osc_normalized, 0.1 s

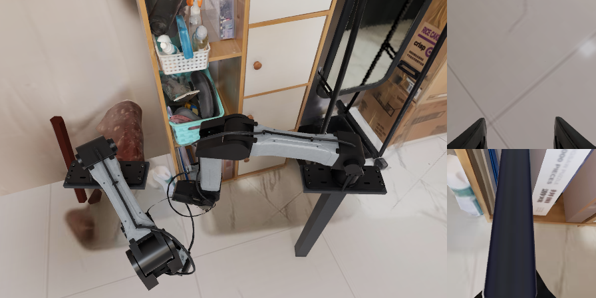R 141 93 216, 69 19 -70, 33 -94 8, 12. L -129 135 159, -13 -57 -81, -93 35 -9, 50. Camera -440 -9 1206, 61 1 -80, 2 -100 0

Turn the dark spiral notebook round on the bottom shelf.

[0.036, 0.015, -0.001, -0.008, 0.006, -0.003, 1.00, 0.000, 0.000, 0.000, 0.000, 0.000, 0.000, -0.05]
